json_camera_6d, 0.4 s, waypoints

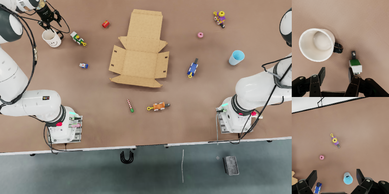R 551 -634 885, 5 24 97, 99 11 -7, 88. L -583 -449 1201, 12 40 91, 72 -67 20, 56. Camera 1139, -1 -31 -95
{"right": {"position": [0.551, -0.634, 0.885], "rotation": [0.126, -0.965, 0.232, 0.991, 0.111, -0.074], "gripper": 0.088}, "left": {"position": [-0.583, -0.449, 1.201], "rotation": [-0.687, -0.626, 0.370, 0.717, -0.666, 0.203], "gripper": 0.056}}

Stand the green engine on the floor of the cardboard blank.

{"right": {"position": [0.551, -0.634, 0.885], "rotation": [0.126, -0.965, 0.232, 0.991, 0.111, -0.074], "gripper": 0.089}, "left": {"position": [-0.539, -0.464, 1.217], "rotation": [-0.739, -0.527, 0.419, 0.644, -0.734, 0.213], "gripper": 0.056}}
